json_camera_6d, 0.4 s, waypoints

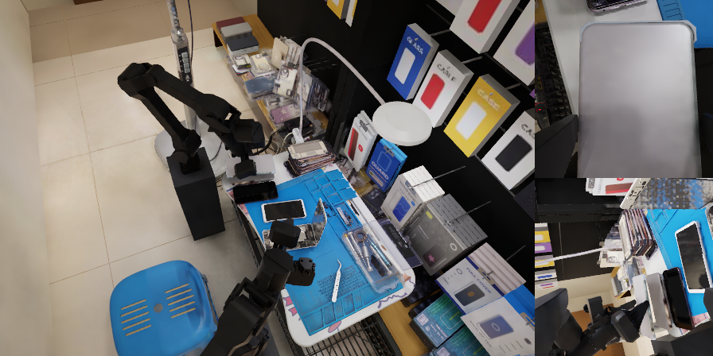R 45 138 837, 29 -52 80, -15 80 57, 86. L -50 -49 1128, 38 48 79, 16 81 -57, 74. Camera 975, 1 -58 -82
{"right": {"position": [0.045, 0.138, 0.837], "rotation": [0.945, 0.288, -0.156, -0.150, 0.804, 0.575], "gripper": 0.086}, "left": {"position": [-0.050, -0.049, 1.128], "rotation": [0.911, -0.341, -0.232, 0.158, 0.809, -0.566], "gripper": 0.074}}

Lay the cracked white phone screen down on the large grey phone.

{"right": {"position": [0.045, 0.138, 0.837], "rotation": [0.945, 0.288, -0.156, -0.150, 0.805, 0.574], "gripper": 0.086}, "left": {"position": [-0.049, -0.031, 1.162], "rotation": [0.912, -0.344, -0.223, 0.167, 0.809, -0.564], "gripper": 0.063}}
